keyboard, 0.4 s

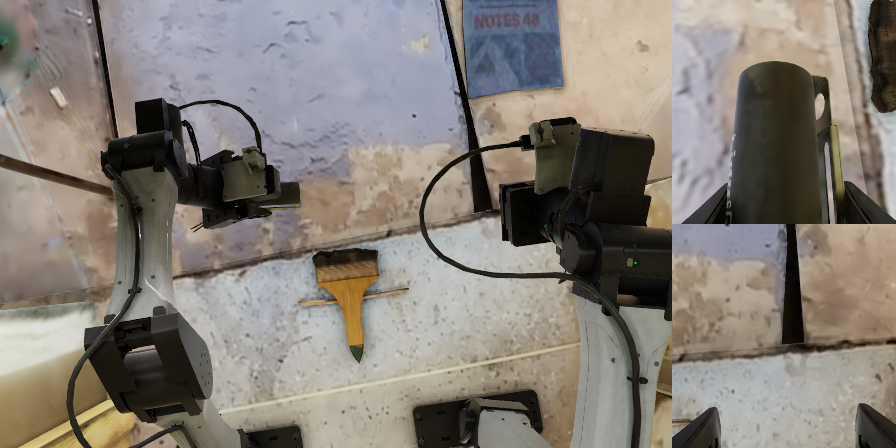R 232 707 110, -5 93 37, 99 0 14, 59. L -120 872 132, 64 77 -2, 12 -13 -98, 45. Camera 963, -1 99 10, 100 1 0

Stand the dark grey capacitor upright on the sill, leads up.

L> a21 r24 s47 k6 e3 j26 x45
